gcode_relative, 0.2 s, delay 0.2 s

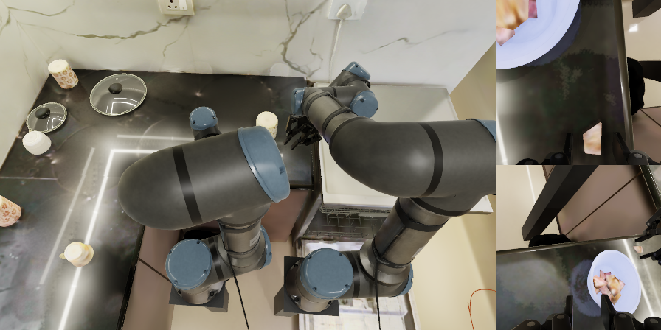R 436 -96 121, -33 55 -77, 24 84 49, 30. L 371 170 12, 0 0 -100, -100 10 -1, 40. Camera -145 17 977, 49 3 -87, 6 -100 1

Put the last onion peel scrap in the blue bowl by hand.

T1 G91 G1 X-0.1 Y0.3 Z-0.3 A0.0 B0.0 C0.0 S29.7
T2 G91 G1 X-0.8 Y0.0 Z-0.9 A-0.1 B0.1 C0.1 S40.3
